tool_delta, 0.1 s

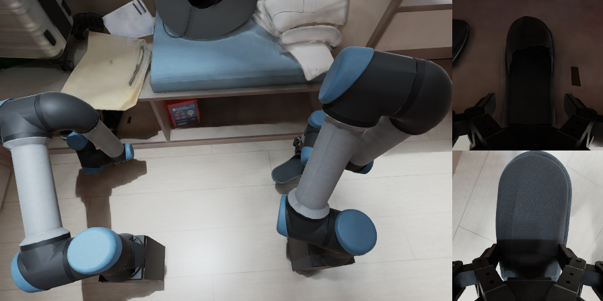R 326 1032 497, 3 100 -4, 51 -5 -86, 69. L -631 1109 724, -4 71 70, 100 0 6, 85. Camera 1175, -1 89 46, 100 1 0

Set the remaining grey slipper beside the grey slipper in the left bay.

R432469488501504505461 L500500500500500500501
